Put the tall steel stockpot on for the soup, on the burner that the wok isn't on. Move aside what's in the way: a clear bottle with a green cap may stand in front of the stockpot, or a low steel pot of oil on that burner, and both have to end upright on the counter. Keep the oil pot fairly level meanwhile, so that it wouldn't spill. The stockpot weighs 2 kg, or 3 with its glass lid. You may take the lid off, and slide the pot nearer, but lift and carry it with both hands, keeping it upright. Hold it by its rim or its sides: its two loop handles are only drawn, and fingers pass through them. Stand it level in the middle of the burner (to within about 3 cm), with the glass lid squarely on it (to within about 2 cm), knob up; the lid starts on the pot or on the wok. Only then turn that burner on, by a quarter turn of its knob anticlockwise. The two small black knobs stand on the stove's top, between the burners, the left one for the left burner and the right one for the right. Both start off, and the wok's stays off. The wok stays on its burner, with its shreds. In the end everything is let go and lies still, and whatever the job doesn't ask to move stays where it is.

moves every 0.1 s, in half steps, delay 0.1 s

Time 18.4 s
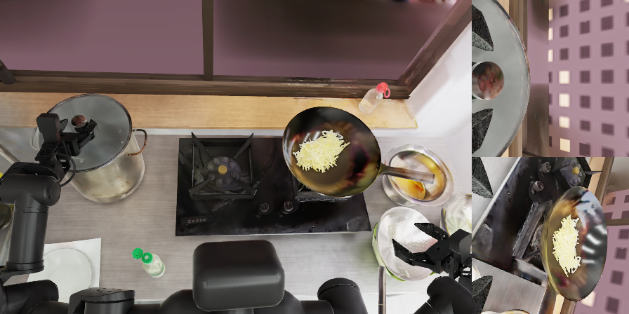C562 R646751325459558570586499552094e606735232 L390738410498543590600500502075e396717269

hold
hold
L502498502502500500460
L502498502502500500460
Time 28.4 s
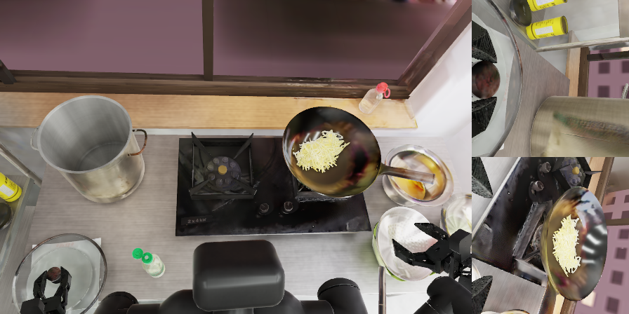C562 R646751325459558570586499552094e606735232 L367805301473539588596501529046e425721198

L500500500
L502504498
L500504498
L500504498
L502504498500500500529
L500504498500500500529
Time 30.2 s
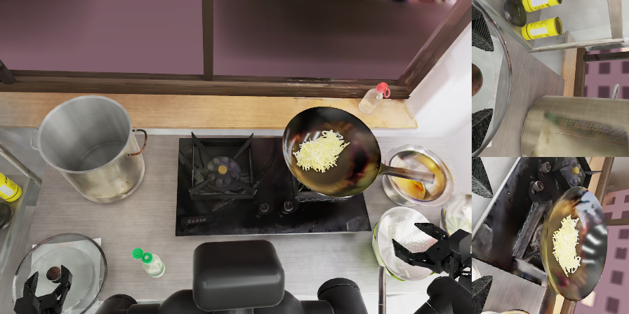C562 R646751325459558570586499552094e606735232 L367795302473540588596500529074e423714194

L495414563496504500500
L491420571496506500500
L491420575496506500500
L489420575496504498500
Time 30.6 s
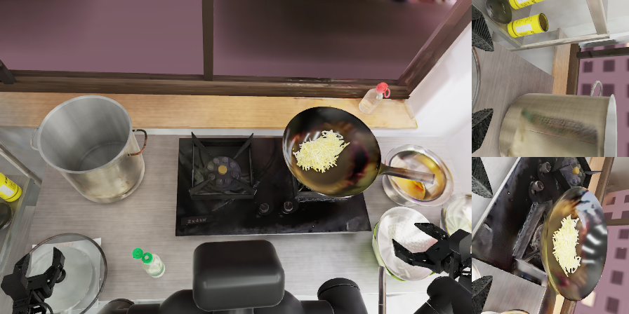C562 R646751325459558570586499552094e606735232 L365779314475543587596500527074e414704194

L489420575496506498500
L489420575496506500500
L487420575
L490420577498504500500
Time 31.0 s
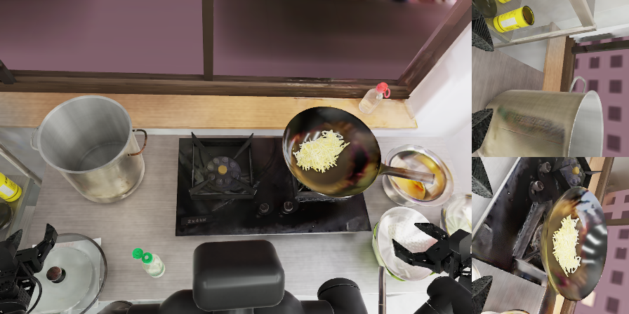C562 R646751325459558570586499552094e606735232 L362762331478547586597500525074e403697201

L488420577496504500500
L488416579498504502500
L488416577498504500500
L485418575498504500500
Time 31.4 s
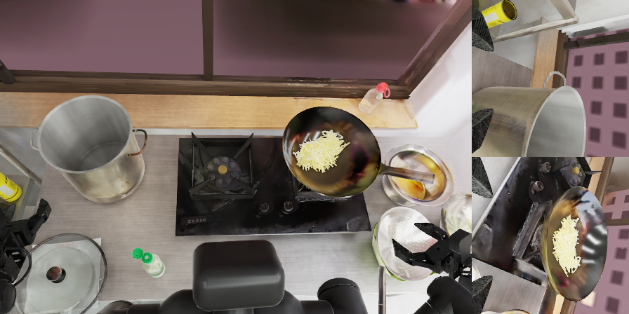C562 R646751325459558570586499552094e606735232 L361747346481551584598499522074e393692211

L482416578498504502500
L482418578498502500500
L487446547
L491478515
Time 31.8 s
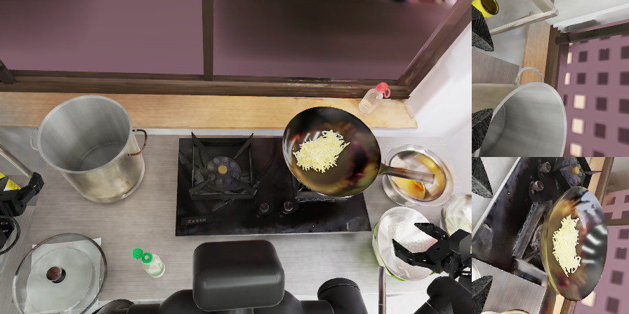C562 R646751325459558570586499552094e606735232 L359734359483552584598500520074e387689222

L494502496
L496502498
L496502498
L496502498
hold
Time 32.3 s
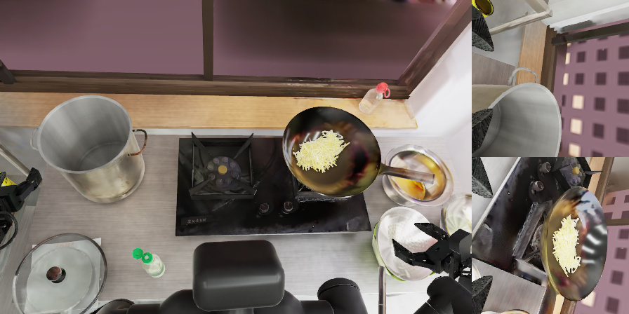C562 R646751325459558570586499552094e606735232 L358733360483552584598500520074e386688223

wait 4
Le500502502
L496502504e500510506
L489508509500498498500e499520514
L485512515e499530520
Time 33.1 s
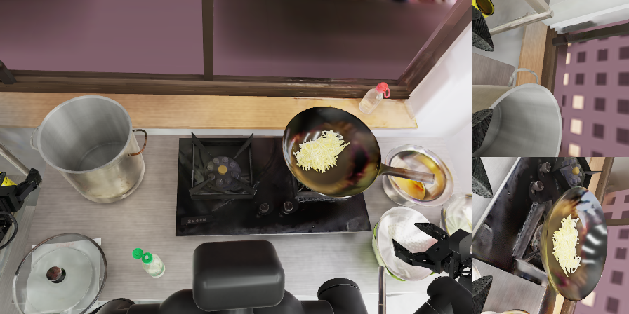C562 R646751325459558570586499552094e606735232 L357734360482552584598499521074e386691225

L488512523500498496500e500538528
L490512529e501542536
L491508537502500496500e501542544
L495508542500500496500e500540550
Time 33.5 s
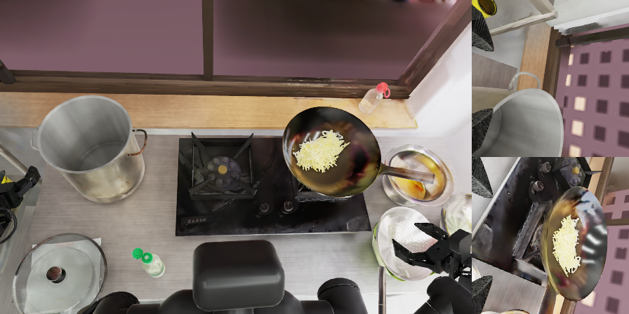C562 R646751325459558570586499552094e606735232 L354738364483553583597497522074e386698231

L497504546500500496500e500536556
L502498550e500530558
L502494550500502498500e500524558
L503492548498502498500e500516558
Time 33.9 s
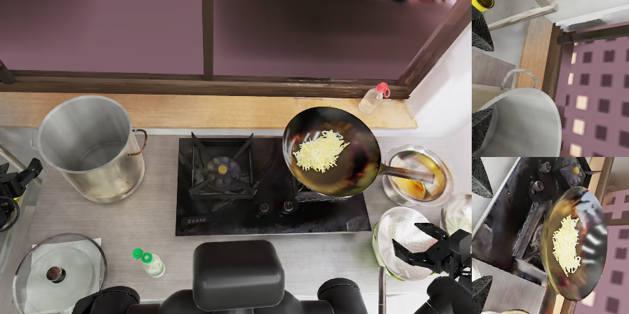C562 R646751325459558570586499552094e606735232 L354741373484555582597495522074e387705241

L503486544e500510554
L503484536500502500500e501506544
L502488526e500502534
L499490518e500500522
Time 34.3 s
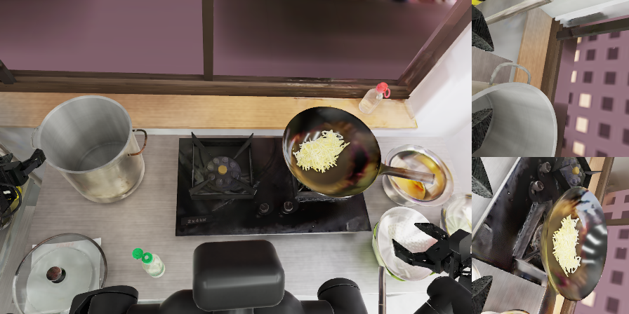C562 R646751325459558570586499552094e606735232 L354739379486556582598494521074e387707249

L499494508e499498512
hold
hold
hold
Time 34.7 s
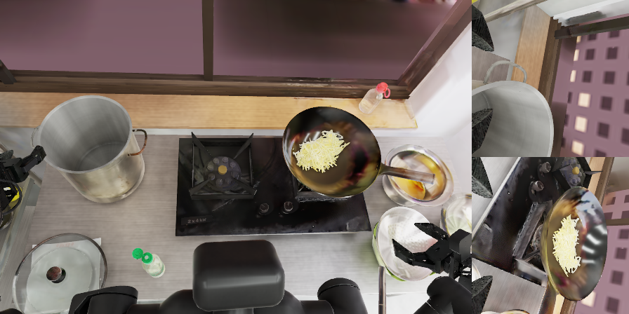C562 R646751325459558570586499552094e606735232 L354738381485556582598495521074e387707252

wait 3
L500502502498500498500e498498506
L497510512498500494500e501500518
L496516526499498492500e502504532
L495526536499498490500e505504544
L497528546499498486500e508502556
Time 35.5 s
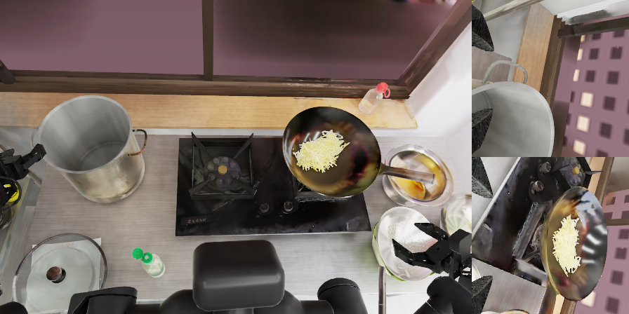C562 R646751325459558570586499552094e606735232 L353741384487558581597491522074e387707256

L498524554497498486500e509496568
L500516558497498488500e509490572
L500508558497498490500e509482572
L498502552497500492500e509476568
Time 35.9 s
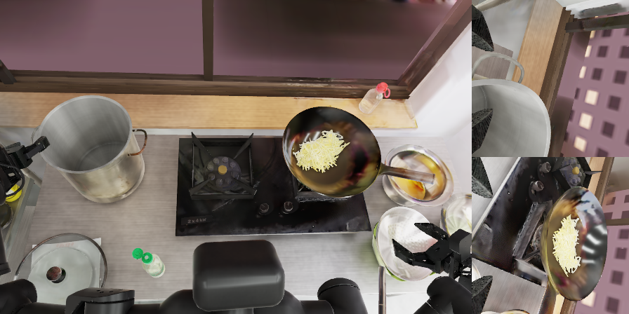C562 R646751325459558570586499552094e606735232 L352747395491561579596483524074e389705269

L493492547498500494500e508472560
L491486537498498496500e508472552
L494486527e507476538
L497490516e504484524
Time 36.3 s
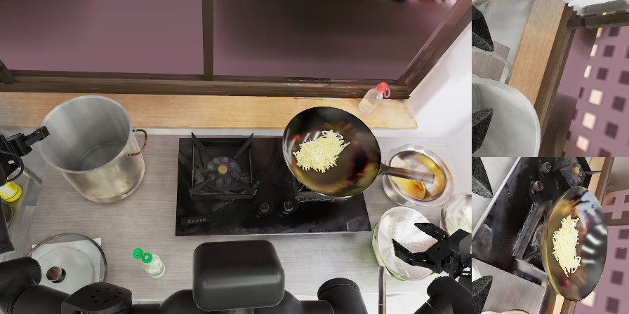C562 R646751325459558570586499552094e606735232 L351746402493563578595481524074e390701278

L499496508e503492512
L500498504
hold
hold
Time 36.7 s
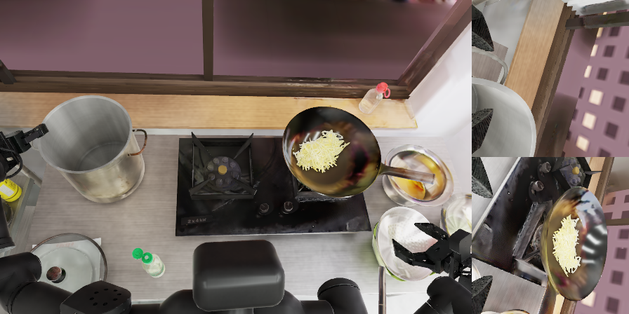C562 R646751325459558570586499552094e606735232 L350745403493563578595481524074e391699280

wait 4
L504512502498500500480
L506524502498500500480
L506528502500500500484
L504528498500500500494
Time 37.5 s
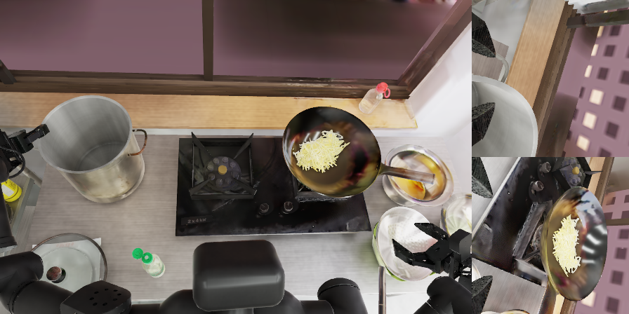C562 R646751325459558570586499552094e606735232 L351747404493563578595481524058e391700281

L504524498
L502520500
L502516500
L502516500
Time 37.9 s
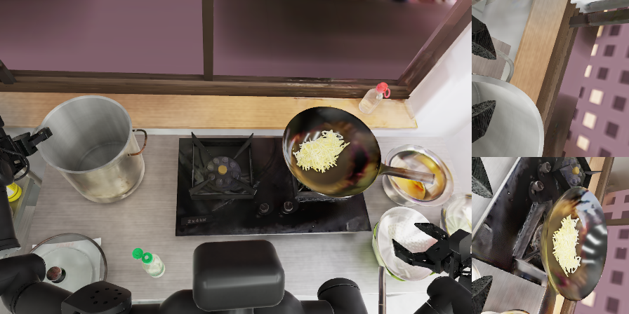C562 R646751325459558570586499552094e606735232 L352752404493563578595481524055e392702280

L502516500
L502514498
L504516498
L502514500
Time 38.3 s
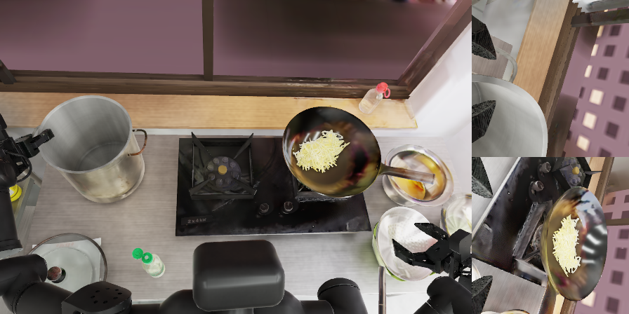C562 R646751325459558570586499552094e606735232 L352754404493563578595481524055e392703280

L502512500
L502510498
L502510498
L502510500
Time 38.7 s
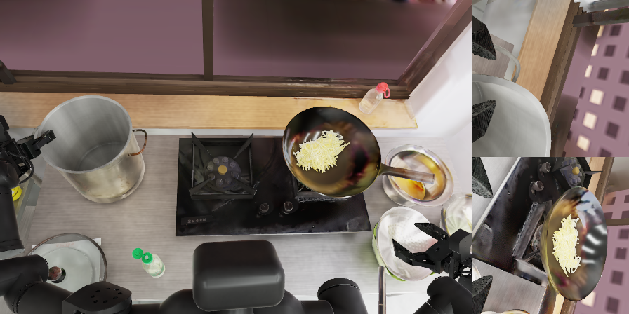C562 R646751325459558570586499552094e606735232 L353756404493563578595481524055e393704280

L502510502
L502512500
L502512498
L502512498
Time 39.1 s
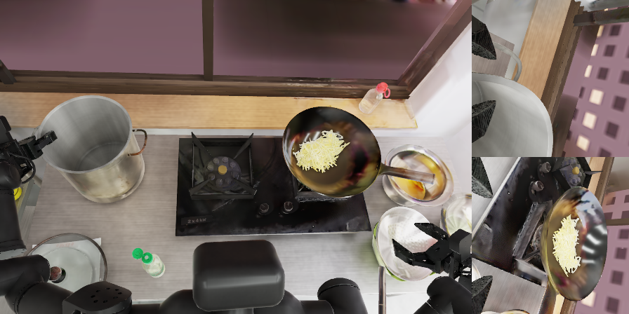C562 R646751325459558570586499552094e606735232 L353758404493563578595481524055e393705281

L502512498
L502512500
L500508498
L502504498
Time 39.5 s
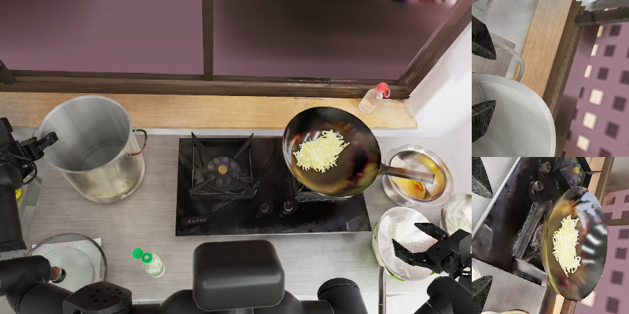C562 R646751325459558570586499552094e606735232 L353759404493563578595481524055e393705281

hold
hold
hold
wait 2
L498500500500498500460
